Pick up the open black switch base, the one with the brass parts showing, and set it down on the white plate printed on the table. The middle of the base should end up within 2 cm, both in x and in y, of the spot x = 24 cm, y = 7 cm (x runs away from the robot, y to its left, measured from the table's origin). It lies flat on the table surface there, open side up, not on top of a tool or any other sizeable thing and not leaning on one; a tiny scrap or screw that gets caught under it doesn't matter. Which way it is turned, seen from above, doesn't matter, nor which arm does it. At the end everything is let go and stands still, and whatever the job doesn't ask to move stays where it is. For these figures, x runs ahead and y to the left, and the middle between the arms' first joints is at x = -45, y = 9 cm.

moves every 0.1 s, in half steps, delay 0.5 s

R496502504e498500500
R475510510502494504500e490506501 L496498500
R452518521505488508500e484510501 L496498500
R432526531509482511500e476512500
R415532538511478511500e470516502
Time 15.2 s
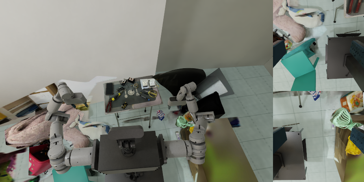C557 R587803399500600504600499508094e619765356 L382768386504600504600496505094e346735350

R397536543513476513500e462518501
R380538545517472515500e458518501
R366538544519470517500e456520499
R355536539521468518500e452520498
R347530535523468518500e450520496
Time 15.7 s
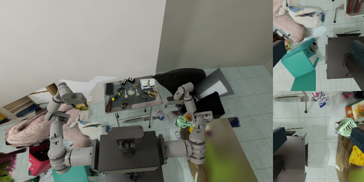C557 R575808407494599511598504518094e615767356 L382768386504600504600496505094e346735350

R339526528525468520500e448518496
R336520520525466520500e448518494
R339512512527468518500e446516494
R341504504527470518500e448514492
R348498495527472518500e450512492
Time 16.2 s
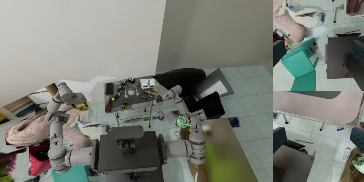C557 R541817419474593526588512545094e604772356 L382768386504600504600496505094e346735350

R357492487527474518500e454510493
R369488482525476516500e456508493
R385484478521478514500e460506493
R401482477519482511500e464504493
R421484478515486509500e472504494
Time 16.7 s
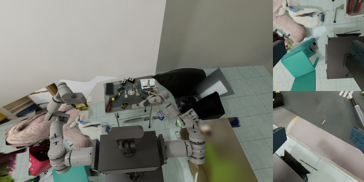C557 R500819424451578538570510571094e592776354 L382768386504600504600496505094e346735350

R441488480512488507500e478502494
R463492485506492504500e486502497
R483498491e492500499
R492500495
R492500493
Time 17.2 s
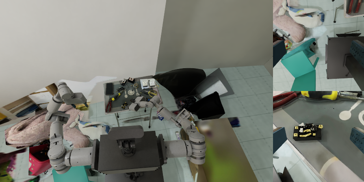C557 R472815420435563542555501583094e584777353 L382768386504600504600496505094e346735350

R492500493
R494498496
R494498496
R496500496
R496500498
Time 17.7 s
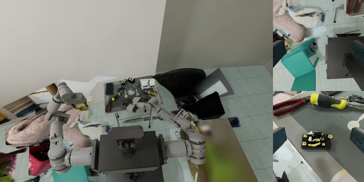C557 R470815419434562542554500584094e582778352 L382768386504600504600496505094e346735350

R498500500
hold
hold
R496510500
R494524502502502500500
R494528504
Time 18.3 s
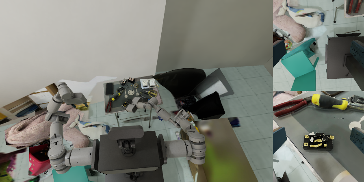C557 R469815419433562542553500585094e581778352 L382768386504600504600496505094e346735350

R498518502
R498516502
R494524504
R494528504
R496516502
R496516502
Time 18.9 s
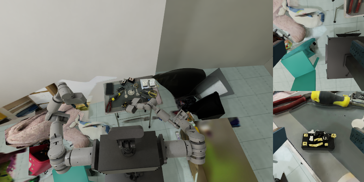C557 R468820419434561543554499584094e580779351 L382768386504600504600496505094e346735350

R492522503
R492522503
R492518503
R494518506
R496514504
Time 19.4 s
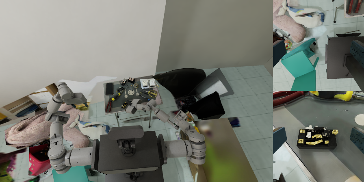C557 R467825420434561543554499584094e579780350 L382768386504600504600496505094e346735350

R496510502
R498504500500502500460
R500502500500502500460
R500500500500500500460
R500500500500500500460
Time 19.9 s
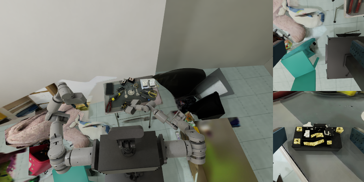C557 R465830421434561543554499584094e576780349 L382768386504600504600496505094e346735350

R500500500500500500460
R500500500500500500460
R500500500500500500460
R500482502
R502464504
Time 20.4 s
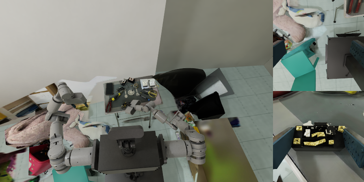C557 R465831421434561543554499584065e576780349 L382768386504600504600496505094e346735350

R507444519
R512430531
R508454523
R504488506
hold
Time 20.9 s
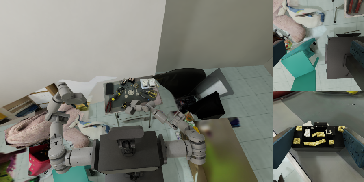C557 R464825421434561543554500584065e576779350 L382768386504600504600496505094e346735350

hold
hold
hold
R503500516500504500490e496498502
R514502557500516502490e484492505
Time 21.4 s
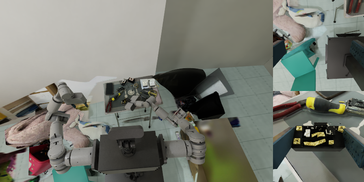C557 R465817425433561543554499584065e576775354 L382768386504600504600496505094e346735350

R527506600502528502490e469484510
R537510623502536500490e457476513
R543518621502538500490e449470514
R543522603500534500490e451468512
R536526577498528500490e455470511
R524522550498520500490e463476507
R514514525500512500490e478486502
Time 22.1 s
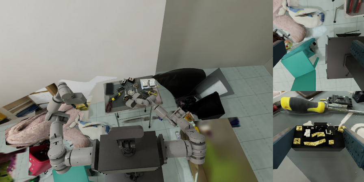C557 R472821443443561555569500572065e571773355 L382768386504600504600496505094e346735350

R503502508e492494501
hold
hold
hold
hold
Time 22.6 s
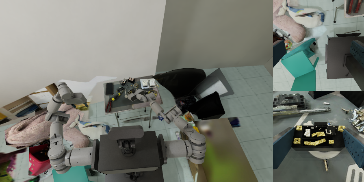C557 R481827462457562566584500554065e562767358 L382768386504600504600496505094e346735350

R500510500
R500518500500498498490
R500518500
R498512502
R498508502
R500506500
R500502500500500502524
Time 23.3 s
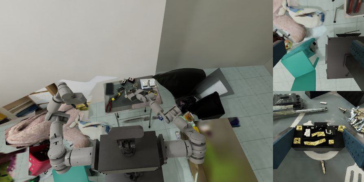C557 R482829462458562566584499555065e561766358 L382768386504600504600496505094e346735350

R500502498500500500524
R500502498500500500519
R500500500500500500506
hold
hold
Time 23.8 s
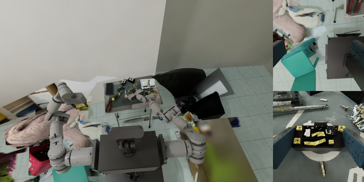C557 R481830462457561566584499555076e559765358 L382768386504600504600496505094e346735350

hold
R502482494
R507464490
R518444477
R527430466
R526442468
R522458474
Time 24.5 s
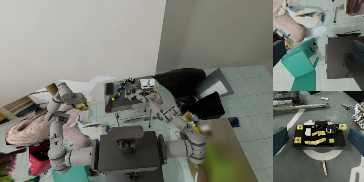C557 R480828461456561566584500555088e561766357 L382768386504600504600496505094e346735350

R511480487
R504496498
hold
hold
hold
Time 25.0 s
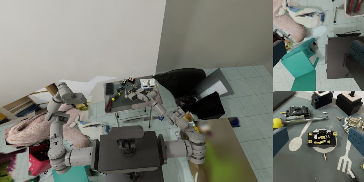C557 R484812454456561566583500555088e570772356 L382768386504600504600496505094e346735350

hold
hold
hold
hold
hold
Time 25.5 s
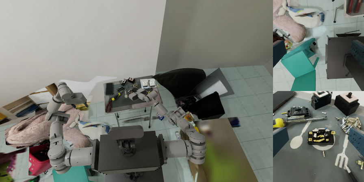C557 R485812454456561566583500555088e572772356 L382768386504600504600496505094e346735350

hold
hold
hold
hold
hold
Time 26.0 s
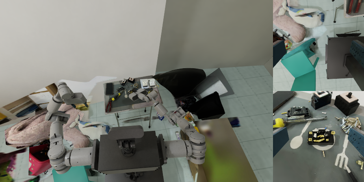C557 R485812454456561566583500555088e572772356 L382768386504600504600496505094e346735350

hold
hold
hold
hold
hold
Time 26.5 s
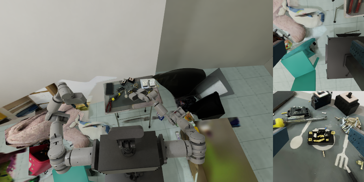C557 R485812454456561566583500555088e572772356 L382768386504600504600496505094e346735350

done
